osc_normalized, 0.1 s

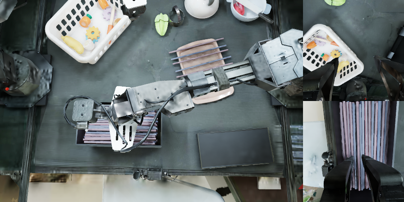R -185 98 184, -12 32 -94, 99 -1 -13, 12. L 116 65 280, 1 0 -100, -96 -27 -1, 61. Camera -250 -8 838, 21 3 -98, 1 -100 -3

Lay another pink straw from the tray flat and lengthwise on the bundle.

[0.018, -0.039, 0.017, -0.003, -0.004, 0.004, 0.62, 0.000, 0.000, 0.000, 0.000, 0.000, 0.000, -0.98]
